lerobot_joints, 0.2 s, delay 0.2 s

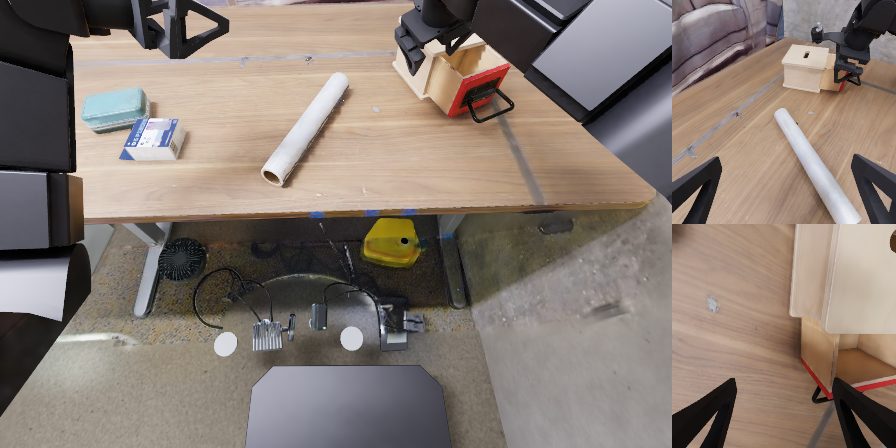R joints -69 14 60 -55 -44 -6 89, 749 -146 130, 25 -14 -96, 41 -88 24, 74. L joints 40 -27 -5 85 61 -39 -66, 664 206 253, 59 -72 -37, -77 -64 0, 99. Torso joints 44. Base. Camera 218 28 454, 50 0 -87, 0 -100 -1
{"right_j1.pos": -68.9, "right_j2.pos": 14.3, "right_j3.pos": 59.9, "right_j4.pos": -55.2, "right_j5.pos": -44.1, "right_j6.pos": -6.4, "right_j7.pos": 89.2, "right_grip.pos": 74, "left_j1.pos": 40.2, "left_j2.pos": -27.4, "left_j3.pos": -4.7, "left_j4.pos": 84.6, "left_j5.pos": 60.6, "left_j6.pos": -38.9, "left_j7.pos": -66.5, "left_grip.pos": 99, "t1.pos": 44.3, "forward.pos": 0.0, "left.pos": 0.0, "turn_left.pos": 0.0}

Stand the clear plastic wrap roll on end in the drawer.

{"right_j1.pos": -69.2, "right_j2.pos": 11.6, "right_j3.pos": 64.4, "right_j4.pos": -56.4, "right_j5.pos": -46.2, "right_j6.pos": -28.9, "right_j7.pos": 89.2, "right_grip.pos": 80, "left_j1.pos": 40.2, "left_j2.pos": -27.4, "left_j3.pos": -4.7, "left_j4.pos": 84.6, "left_j5.pos": 60.6, "left_j6.pos": -38.9, "left_j7.pos": -66.5, "left_grip.pos": 99, "t1.pos": 44.3, "forward.pos": -0.1, "left.pos": -0.1, "turn_left.pos": 0.0}
